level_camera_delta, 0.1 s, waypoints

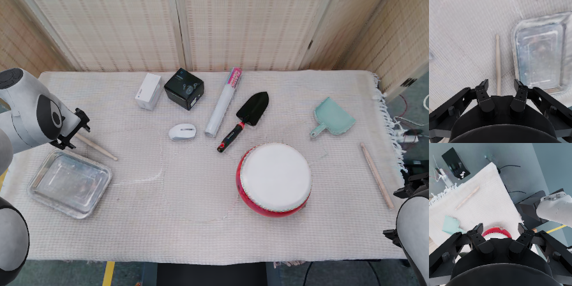R 377 561 63, 1 100 -1, -47 0 -88, 85. L -471 787 345, -2 100 0, -52 -1 -85, 62. Camera 869, -1 93 38, 100 1 0

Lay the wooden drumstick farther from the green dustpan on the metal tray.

R500501500500500500500 L501506503501500498499
